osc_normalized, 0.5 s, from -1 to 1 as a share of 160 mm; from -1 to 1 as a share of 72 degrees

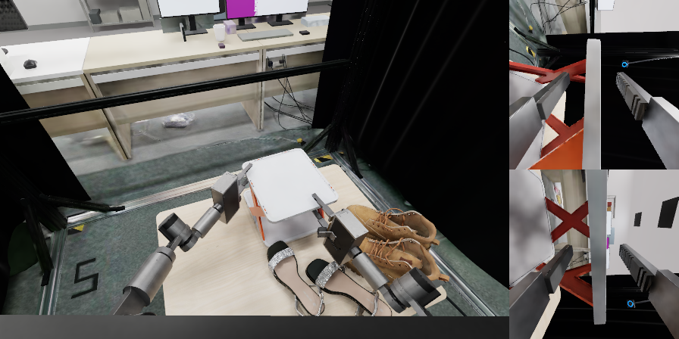R 587 -185 168, 90 44 -2, 1 1 100, 51. L 716 17 168, 86 -51 -1, 0 0 100, 51. Base. Camera 142 2 779, 69 0 -72, 0 -100 1

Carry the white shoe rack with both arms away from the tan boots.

[0.024, 0.016, 0.022, 0.000, -0.007, -0.008, 1.00, 0.031, -0.006, 0.017, 0.003, 0.001, 0.009, 1.00, 0.000, 0.000, 0.000]
